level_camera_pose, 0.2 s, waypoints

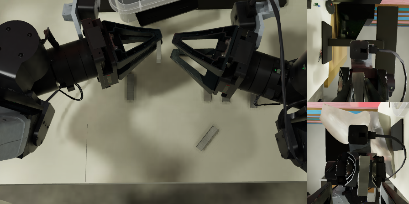R 49 516 241, -94 -1 33, 1 100 4, 52. L 7 526 260, 94 2 34, 1 -100 3, 13. Camera 713, 2 95 30, 100 -2 0
R512629310406499533501600504052 L502631315594502534501400503013

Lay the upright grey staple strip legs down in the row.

R511631309407501536500600498052 L502631315594502534501400503007
